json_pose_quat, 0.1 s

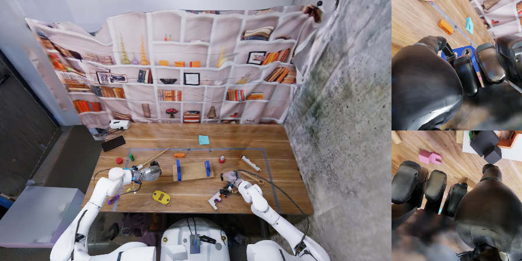R 443 -176 99, -2 40 -92, -100 -6 0, 41, tips 41 -142 240, 42 -194 239, 36 -146 143, 59 -145 137, 72 -151 119. L 519 256 186, 83 4 -55, 4 -100 0, 0, tips -34 172 214, -38 179 217, -21 159 126, 2 160 127, 18 171 111. Camera -65 37 1289, 62 -3 -78, -2 -100 2
{"right": {"position": [0.443, -0.176, 0.099], "rotation": [0.140, -0.712, 0.673, 0.145], "gripper": 0.041, "thumb": [0.041, -0.142, 0.240], "index": [0.042, -0.194, 0.239], "middle": [0.036, -0.146, 0.143], "ring": [0.059, -0.145, 0.137], "little": [0.072, -0.151, 0.119]}, "left": {"position": [0.519, 0.256, 0.186], "rotation": [0.011, -0.880, -0.020, -0.474], "gripper": 0.000, "thumb": [-0.034, 0.172, 0.214], "index": [-0.038, 0.179, 0.217], "middle": [-0.021, 0.159, 0.126], "ring": [0.002, 0.160, 0.127], "little": [0.018, 0.171, 0.111]}}

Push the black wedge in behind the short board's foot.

{"right": {"position": [0.432, -0.173, 0.095], "rotation": [0.123, -0.714, 0.677, 0.134]}, "left": {"position": [0.519, 0.256, 0.187], "index": [-0.038, 0.179, 0.216]}}
